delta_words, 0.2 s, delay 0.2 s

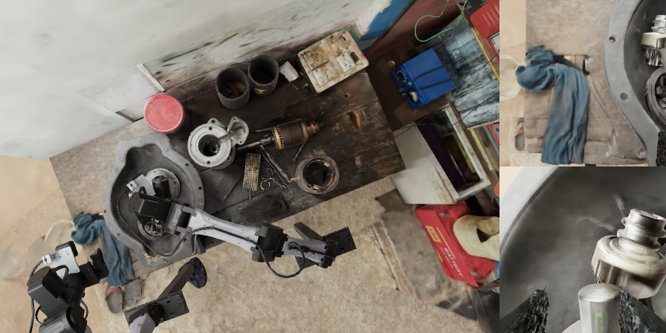R -350 1228 -51, -67 74 8, 63 51 59, 43. L -454 1082 -196, -17 88 45, 94 1 34, 93. Camera 1404, 0 100 5, 100 0 0

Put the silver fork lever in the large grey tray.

R left 1 down 18 away 6 tipaway 1 tipright 1 open 1 L right 0
